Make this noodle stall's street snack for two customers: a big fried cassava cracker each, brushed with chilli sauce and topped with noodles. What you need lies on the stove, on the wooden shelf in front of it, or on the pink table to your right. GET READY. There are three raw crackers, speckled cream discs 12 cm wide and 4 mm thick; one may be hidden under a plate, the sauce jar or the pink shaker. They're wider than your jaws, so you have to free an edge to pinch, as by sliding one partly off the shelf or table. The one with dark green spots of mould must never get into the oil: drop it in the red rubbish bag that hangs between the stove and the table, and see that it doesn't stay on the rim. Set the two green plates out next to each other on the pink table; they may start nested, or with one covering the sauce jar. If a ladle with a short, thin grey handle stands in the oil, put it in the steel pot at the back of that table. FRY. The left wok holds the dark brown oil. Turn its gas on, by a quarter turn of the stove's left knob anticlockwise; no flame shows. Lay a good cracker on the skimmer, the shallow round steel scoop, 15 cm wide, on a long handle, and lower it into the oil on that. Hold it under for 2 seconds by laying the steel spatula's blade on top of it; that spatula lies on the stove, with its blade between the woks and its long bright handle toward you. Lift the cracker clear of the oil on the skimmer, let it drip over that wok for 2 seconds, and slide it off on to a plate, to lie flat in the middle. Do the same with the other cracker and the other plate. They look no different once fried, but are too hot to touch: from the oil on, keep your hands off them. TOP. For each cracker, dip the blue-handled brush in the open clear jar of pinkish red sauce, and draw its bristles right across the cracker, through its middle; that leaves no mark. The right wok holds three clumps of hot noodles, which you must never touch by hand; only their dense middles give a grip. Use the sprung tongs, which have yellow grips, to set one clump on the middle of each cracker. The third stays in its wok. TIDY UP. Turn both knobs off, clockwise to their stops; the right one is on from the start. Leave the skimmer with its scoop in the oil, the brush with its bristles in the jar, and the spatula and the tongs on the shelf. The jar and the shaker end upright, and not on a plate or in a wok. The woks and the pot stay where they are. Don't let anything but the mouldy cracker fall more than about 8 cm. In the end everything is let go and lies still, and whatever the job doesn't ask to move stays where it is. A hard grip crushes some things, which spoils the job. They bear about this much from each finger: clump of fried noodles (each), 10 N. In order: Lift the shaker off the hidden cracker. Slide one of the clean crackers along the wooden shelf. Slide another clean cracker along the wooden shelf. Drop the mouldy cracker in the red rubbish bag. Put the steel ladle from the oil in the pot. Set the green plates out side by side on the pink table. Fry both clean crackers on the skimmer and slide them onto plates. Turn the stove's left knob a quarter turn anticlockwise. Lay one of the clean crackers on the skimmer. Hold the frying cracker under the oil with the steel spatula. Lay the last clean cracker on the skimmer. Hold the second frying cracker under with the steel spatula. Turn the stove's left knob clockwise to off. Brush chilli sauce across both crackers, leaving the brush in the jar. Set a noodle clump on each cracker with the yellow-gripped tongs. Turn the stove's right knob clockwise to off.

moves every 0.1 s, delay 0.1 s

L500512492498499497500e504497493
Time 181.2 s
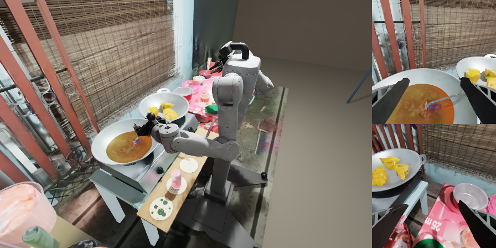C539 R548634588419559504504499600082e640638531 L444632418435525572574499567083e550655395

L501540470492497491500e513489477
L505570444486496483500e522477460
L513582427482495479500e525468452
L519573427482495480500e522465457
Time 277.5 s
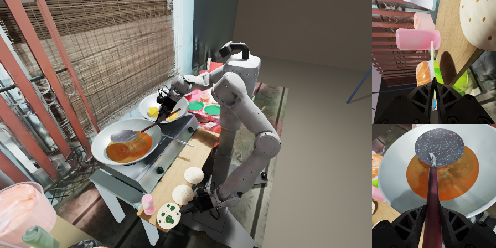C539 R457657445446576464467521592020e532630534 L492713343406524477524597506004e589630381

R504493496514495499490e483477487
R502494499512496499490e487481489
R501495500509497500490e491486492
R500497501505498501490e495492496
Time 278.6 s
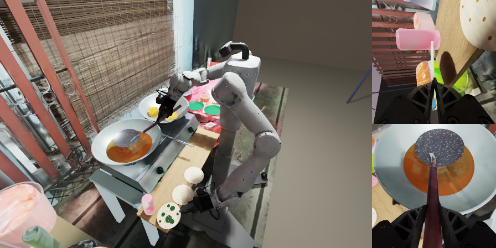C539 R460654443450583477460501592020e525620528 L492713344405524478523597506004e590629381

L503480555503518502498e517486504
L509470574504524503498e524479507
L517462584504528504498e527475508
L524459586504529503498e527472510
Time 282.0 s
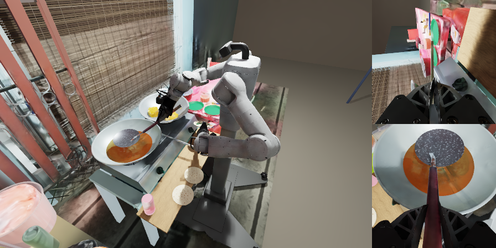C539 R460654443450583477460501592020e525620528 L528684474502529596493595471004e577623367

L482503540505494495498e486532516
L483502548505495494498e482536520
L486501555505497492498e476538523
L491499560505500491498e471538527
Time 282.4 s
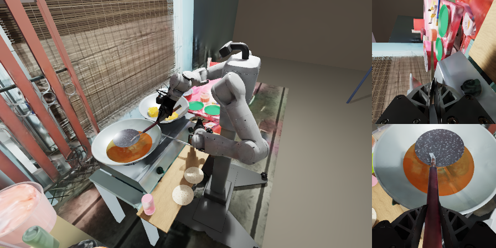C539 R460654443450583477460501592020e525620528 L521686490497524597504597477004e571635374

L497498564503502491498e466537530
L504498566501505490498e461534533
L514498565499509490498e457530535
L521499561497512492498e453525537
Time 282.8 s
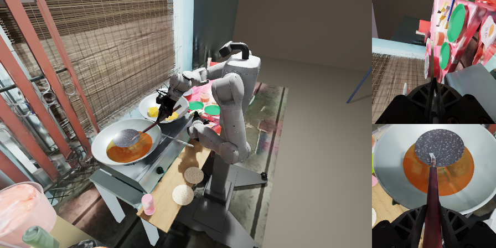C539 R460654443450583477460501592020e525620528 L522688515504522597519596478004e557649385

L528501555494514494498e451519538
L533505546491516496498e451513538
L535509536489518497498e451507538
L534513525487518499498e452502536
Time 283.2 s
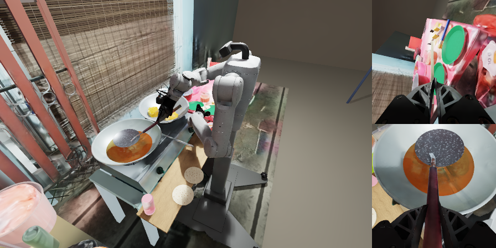C539 R460654443450583477460501592020e525620528 L535691534526532591523590462004e538656399

L529517514485517502498e455497533
L524519504485516503498e459493530
L517520498486514504498e464491526
L511520493487512505498e470490523
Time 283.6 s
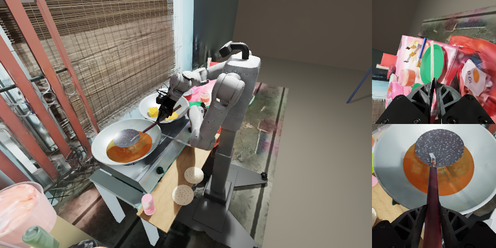C539 R460654443450583477460501592020e525620528 L547699538546550574512579439004e521655411

L506517492489509505498e476490518
L503512493491507504498e483492513
L501507495495504502498e490495509
Le496498503
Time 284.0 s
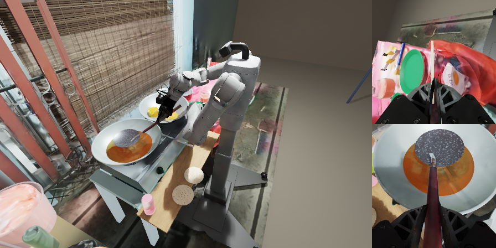C539 R460654443450583477460501592020e525620528 L550706535551562560500569428004e513652418

hold
hold
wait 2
L500505501
L500512501
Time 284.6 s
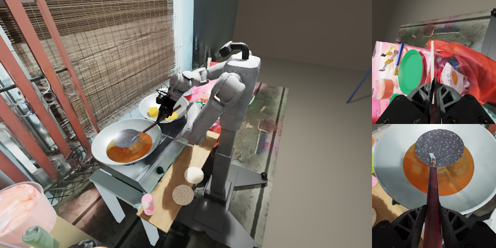C539 R460654443450583477460501592020e525620528 L549707535551563559500568427004e512651418

L501515501
L503515501
L503509501
L503509501
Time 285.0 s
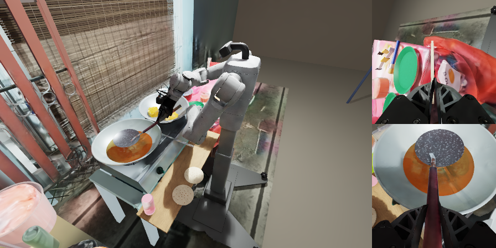C539 R460654443450583477460501592020e525620528 L549712535550563559500568427004e513652420

L502512502
L502515501
L502514501
L502512501
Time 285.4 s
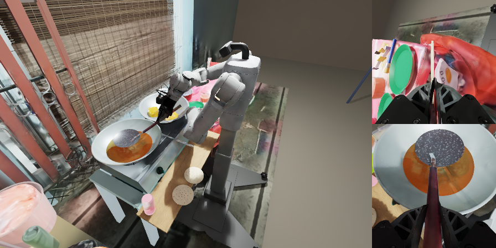C539 R460654443450583477460501592020e525620528 L549717536550563559500568427004e514653421

L503513501
L503514501
L503514501
L502513502
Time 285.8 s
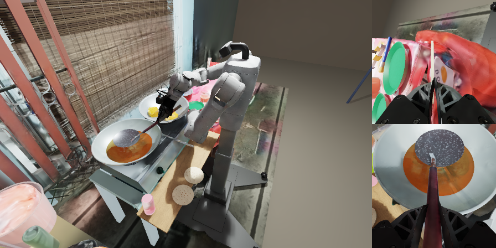C539 R460654443450583477460501592020e525620528 L549723536550563559500568427004e515653423

L502510501
L503505500500501500522
L503501500500501500522
L502499501500500500515
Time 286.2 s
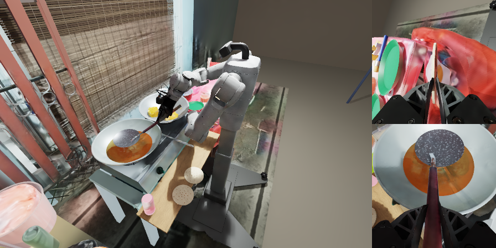C539 R460654443450583477460501592020e525620528 L549726537551563559499568427016e516654425

hold
L502499500
L502499500
hold
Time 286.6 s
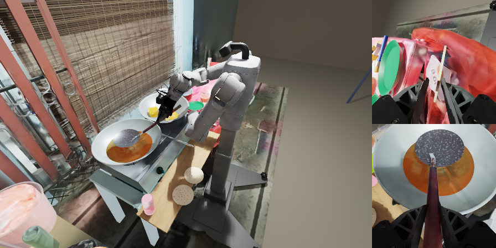C539 R460654443450583477460501592020e525620528 L549726537550563559500568427024e516654425

L499494498
L497489496
L495486496
L494488497
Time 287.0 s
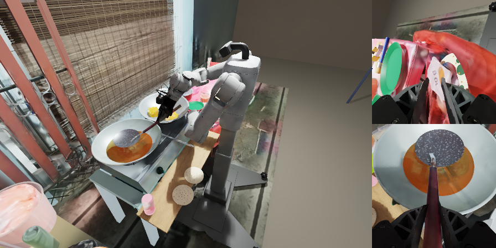C539 R460654443450583477460501592020e525620528 L549723535551563558499568427024e515653423

L494487497
L494486496
L493486496
L494488497
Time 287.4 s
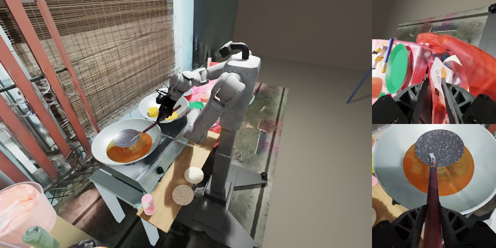C539 R460654443450583477460501592020e525620528 L548718534551563558499568427024e514652420

L496493499
L498497500
L498499500
L498499500
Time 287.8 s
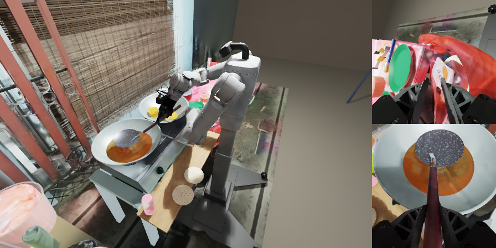C539 R460654443450583477460501592020e525620528 L547716533551563559499568427024e513652419

hold
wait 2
L499499501501500500500e501501499
L497494504504498500500e505502496
L495488507508496501500e511505489
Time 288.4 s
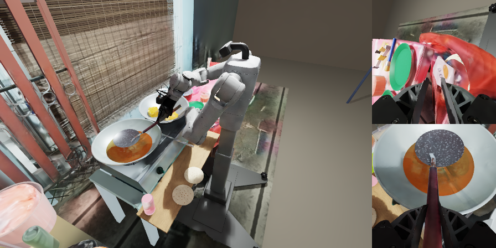C539 R460654443450583477460501592020e525620528 L546715534550563560500569428024e513652418

L491483508511494502500e516507483
L486478507514491502500e522507478
L479475504516490504500e526507473
L472473497516489507500e530505469
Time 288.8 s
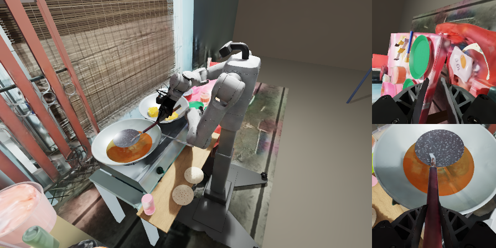C539 R460654443450583477460501592020e525620528 L540707537540553575502581442024e520654411

L466471490516487509500e534503466
L463471481515487511500e536499463
L462472471514489514500e537495462
L463473463512490518500e537490462
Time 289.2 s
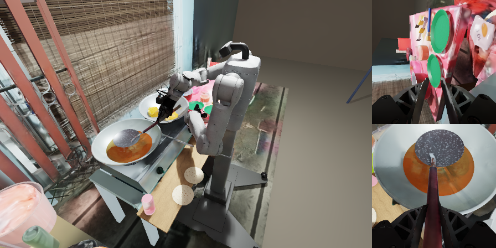C539 R460654443450583477460501592020e525620528 L524694533518538591495593462024e533654398

L467475456509492520500e537486462
L474477453506495521500e535482463
L482479451503498521500e532478465
L491481453500501521500e529476467
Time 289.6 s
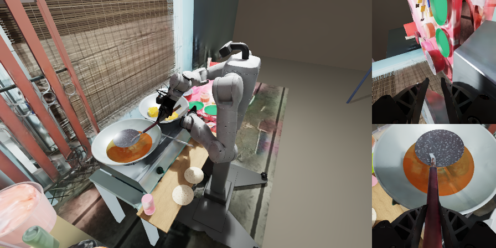C539 R460654443450583477460501592020e525620528 L510682516499528596469591473024e546649384

L498483456498503521500e525474470
L505486461497505519500e521474473
L509490465496507517500e518475477
L511493471495507515500e514477482
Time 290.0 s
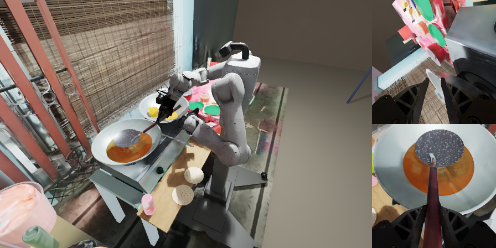C539 R460654443450583477460501592020e525620528 L509674500495529596441577474024e555639373

L511495477495507511500e510481486
L510496484496506508500e507486490
L506499490497503505500e504491494
L504501496e502496497
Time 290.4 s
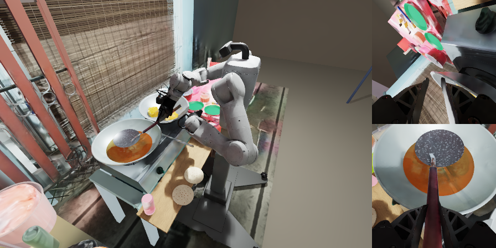C539 R460654443450583477460501592020e525620528 L513672492498534594428565475024e559633368

L502501499
hold
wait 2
L491507493499497501500e504498500
L464525472495487504500e514494499
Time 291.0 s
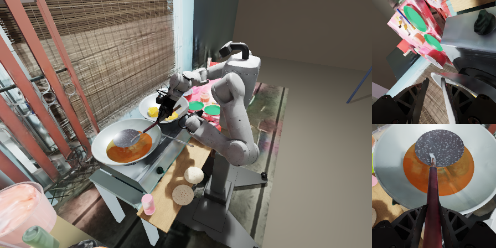C539 R460654443450583477460501592020e525620528 L513672491498535594427564475024e561631367

L435549438489475508500e526488498
L422565398483467512500e536480497
L428567360477464514500e541473498
L464542405485478507500e526481499
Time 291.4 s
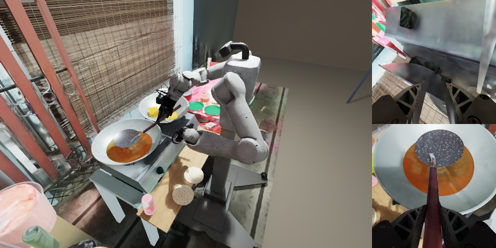C539 R460654443450583477460501592020e525620528 L486690461459546579434545440024e570626367

L479532395483481506500e525479500
L478523364478478512500e529473501
L491519399483484506500e520480500
L502509422487489503500e515483501
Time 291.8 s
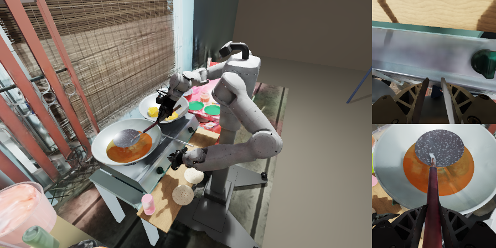C539 R460654443450583477460501592020e525620528 L475701416433555550451518415024e581618366

L500501436489492505500e512487501
L503504458492494502500e507492501
L502502490
hold
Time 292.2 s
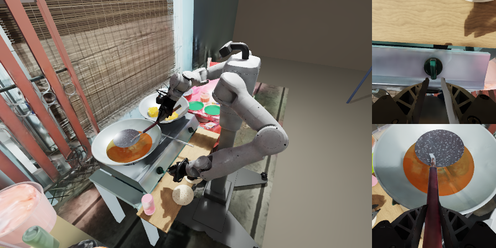C539 R460654443450583477460501592020e525620528 L476702396426557537459506409024e585613367

hold
hold
L496504502500500499508
L492507504500500499508
L488508505500500500505
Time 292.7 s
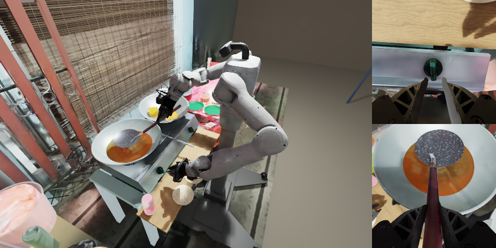C539 R460654443450583477460501592020e525620528 L475703396427558536459506409029e584614367

L488509505
L488509506
L491506504e495511503
L491506504
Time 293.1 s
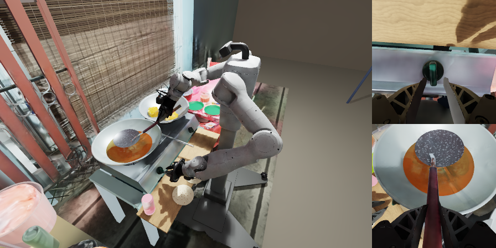C539 R460654443450583477460501592020e525620528 L471706399427558536459506409032e580618366

L490507504
L489508505
L489507505
L491506504
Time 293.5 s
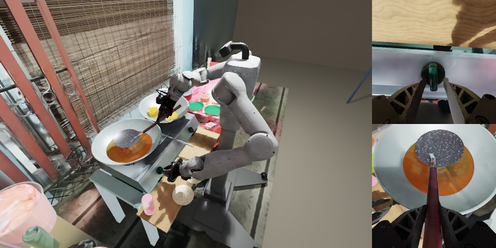C539 R460654443450583477460501592020e525620528 L467709400427557536459506409032e578622367

L493505503
L496504501500500500495
L498502500500500500495
L500501499500500500492
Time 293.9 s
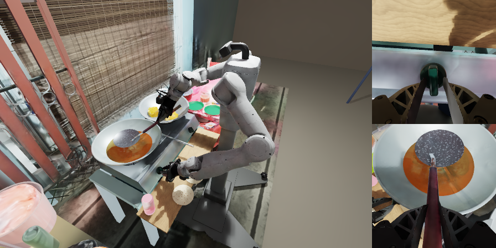C539 R460654443450583477460501592020e525620528 L465710401427557537459506409029e576624368

L500501499500500500492
L500501500500500500492
L500500500500500500492
L500500500500500500492
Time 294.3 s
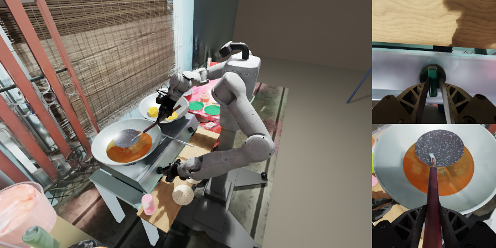C539 R460654443450583477460501592020e525620528 L465711401427557536459506409018e576624368

L500500500500500500493
L500499500500500500495
hold
hold
